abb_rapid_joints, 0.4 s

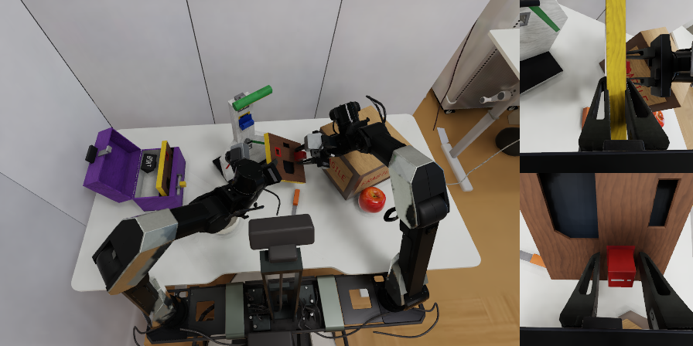R joints 18 115 -95 35 43 -69, 382 -85 142, 18 76 -62, 94 5 33, 39. L joints -55 100 -65 -13 23 -48, 322 7 204, 80 -48 -36, -18 -76 62, 16. Camera -85 49 829, 52 -1 -86, -5 -100 -2
T_ROB_R: MoveAbsJ [18.1,114.7,-94.8,35.2,42.6,-69.1], vmax, fine, tool0;
T_ROB_R: g_MoveTo 38.6;
T_ROB_L: MoveAbsJ [-55.2,99.8,-64.6,-13.0,23.0,-48.0], vmax, fine, tool0;
T_ROB_L: g_MoveTo 16.0;

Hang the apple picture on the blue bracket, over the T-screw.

T_ROB_R: MoveAbsJ [16.9,114.0,-96.0,37.8,43.1,-70.3], vmax, fine, tool0;
T_ROB_R: g_MoveTo 42.1;
T_ROB_L: MoveAbsJ [-55.0,99.7,-63.9,-13.5,22.4,-48.1], vmax, fine, tool0;
T_ROB_L: g_MoveTo 0.0;
